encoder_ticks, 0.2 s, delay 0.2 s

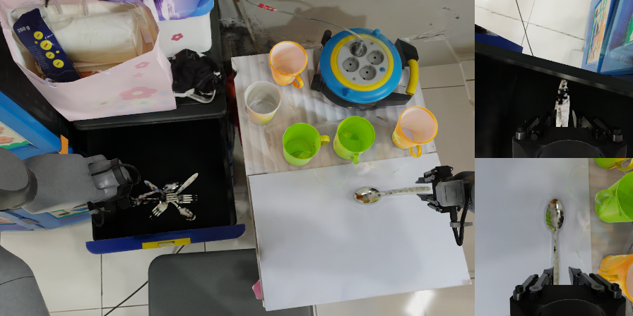R joints 6 -14 -53 115 5 -9 -61, 346 -440 345, 22 9 -97, 97 5 23, 26. L joints 152 66 -50 -81 101 -17 -10, 415 253 71, 0 0 -100, 95 32 0, 27. Camera 160 -29 1373, 26 -2 -97, -6 -100 0
2119,1892,1449,3359,2110,1942,1349,26,3777,2797,1484,1128,3196,1851,1933,27

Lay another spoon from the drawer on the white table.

2119,1892,1449,3359,2110,1942,1349,26,3779,2834,1484,1140,3173,1784,1926,28
